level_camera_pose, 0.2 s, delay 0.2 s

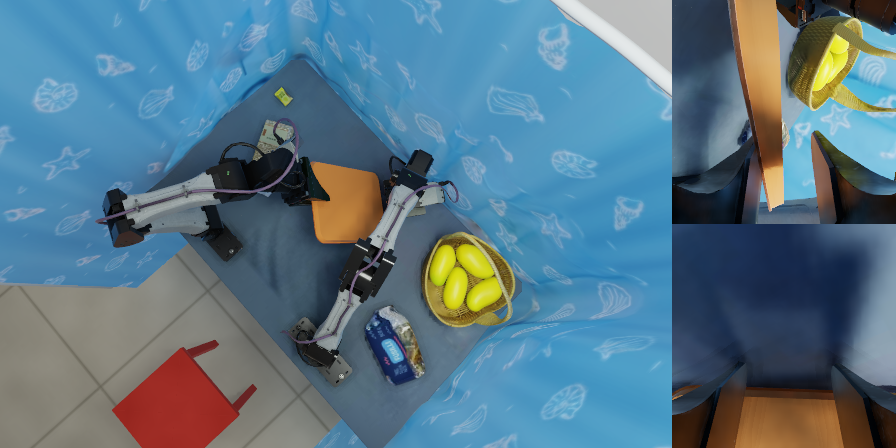R 158 1343 264, 9 100 1, 14 0 -99, 60. L -41 1130 237, 72 68 10, 68 -73 9, 33. Camera 1356, 0 99 15, 100 0 0
R539836316509600501514500401060 L490782309572568510568427509033

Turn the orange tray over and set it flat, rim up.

L486777308572568513567427512000
